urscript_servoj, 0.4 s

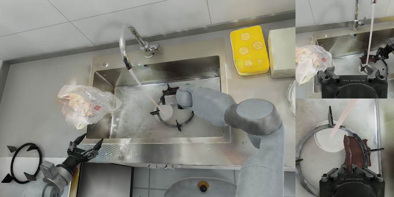R joints -10 82 -75 53 24 -22 -21, 541 62 20, 27 35 -90, 95 5 31, 13. L joints 131 -70 -74 -136 -31 29 28, 303 342 331, 79 -21 -57, -25 -97 0, 86. Camera 140 -212 1169, 33 34 -88, 4 -94 -35
servoj([-0.1721, 1.4246, -1.3125, 0.9230, 0.4128, -0.3759, -0.3705]) # right
rq_move(222) # right
servoj([2.2798, -1.2203, -1.2939, -2.3792, -0.5417, 0.5148, 0.4833]) # left
rq_move(41) # left

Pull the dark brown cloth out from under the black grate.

servoj([-0.0910, 1.4024, -1.2939, 0.9810, 0.4592, -0.4228, -0.5022]) # right
rq_move(255) # right
servoj([2.3233, -1.1773, -1.2882, -2.3799, -0.5956, 0.4843, 0.4271]) # left
rq_move(43) # left
